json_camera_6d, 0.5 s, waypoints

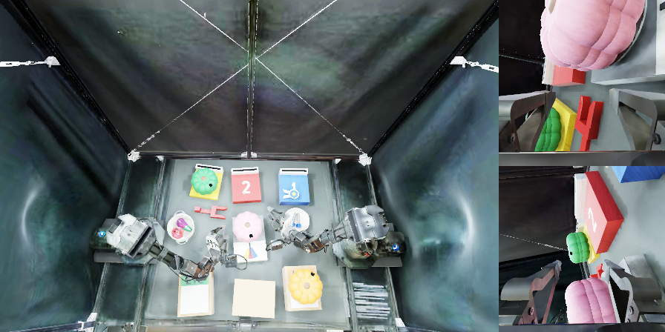R 85 201 1173, -72 -50 47, 6 64 77, 52. L -100 274 1146, 46 -53 71, 12 83 55, 55. Camera 1244, 1 -44 -90
{"right": {"position": [0.085, 0.201, 1.173], "rotation": [0.688, -0.582, 0.434, 0.059, 0.640, 0.766], "gripper": 0.052}, "left": {"position": [-0.100, 0.274, 1.146], "rotation": [0.882, 0.166, -0.441, 0.116, 0.830, 0.545], "gripper": 0.055}}

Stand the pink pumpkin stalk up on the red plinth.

{"right": {"position": [0.086, 0.208, 1.163], "rotation": [0.901, -0.364, 0.238, 0.179, 0.809, 0.560], "gripper": 0.056}, "left": {"position": [-0.096, 0.257, 1.146], "rotation": [0.799, -0.002, -0.601, 0.032, 0.999, 0.039], "gripper": 0.058}}
